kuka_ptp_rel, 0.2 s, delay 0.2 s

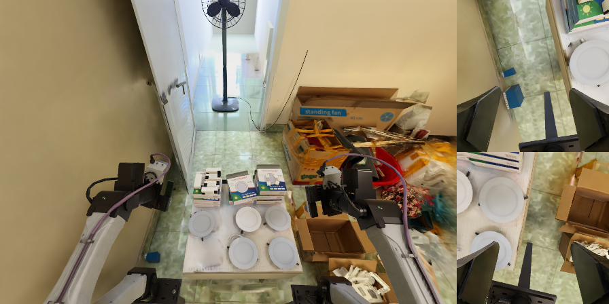R joints 0 60 66 -57 -9 -11, 250 -290 231, 62 16 -77, 24 -97 0, 87. L joints -1 60 64 -54 6 13, 259 299 228, 65 -11 -76, -24 -97 -7, 85. Camera -77 23 837, 69 3 -72, 4 -100 0

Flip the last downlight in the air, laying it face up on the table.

R: GRIP(87.0)
L: PTP_REL {A1 0.10, A2 0.25, A3 0.36, A4 -0.37, A5 0.12, A6 0.11}
L: GRIP(85.7)
